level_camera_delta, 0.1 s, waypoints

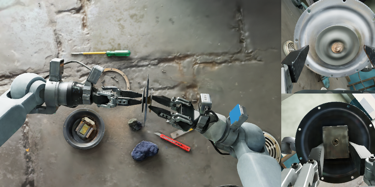R 32 1006 220, -91 -30 30, 8 57 82, 39. L -1 1001 230, 100 -1 -7, -4 -91 -42, 83. Camera 1332, 0 97 24, 100 0 0

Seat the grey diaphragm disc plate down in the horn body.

R500500500500499499461 L504499500500501501495
